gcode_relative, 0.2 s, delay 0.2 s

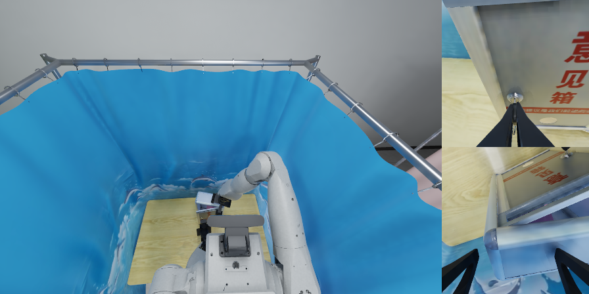R 501 24 291, 23 11 -97, 22 96 16, 90. L 422 157 147, 91 22 -36, 21 -98 -5, 5. Camera -42 67 1440, 69 -4 -72, -2 -100 3

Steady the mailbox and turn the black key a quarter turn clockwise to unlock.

T1 G91 G1 X0.0 Y0.0 Z0.0 A0.0 B0.0 C0.0 S89.1
T2 G91 G1 X-0.6 Y0.3 Z-0.7 A0.0 B0.2 C0.2 S0.0
